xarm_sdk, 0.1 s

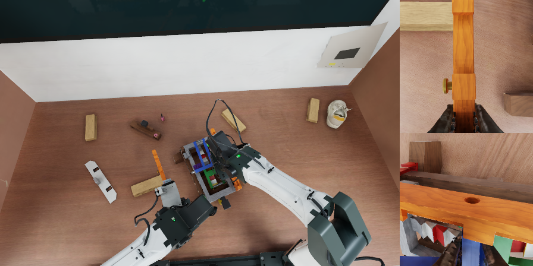R 338 -41 120, 38 13 -91, -86 -30 -40, 12. L 194 125 129, 49 18 -86, 33 -94 -1, 14. Camera 57 43 865, 48 -3 -88, -7 -100 -1
right.set_servo_cartesian([338.2, -40.6, 119.7, -156.1, -0.2, -71.0])
right.set_gripper_position(108)
left.set_servo_cartesian([193.6, 124.9, 129.1, -179.5, -31.2, 19.1])
left.set_gripper_position(132)

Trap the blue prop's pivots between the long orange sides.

right.set_servo_cartesian([341.6, -39.2, 110.1, -162.8, 0.3, -70.0])
right.set_gripper_position(0)
left.set_servo_cartesian([202.6, 95.3, 117.7, -178.3, -31.5, 18.9])
left.set_gripper_position(0)
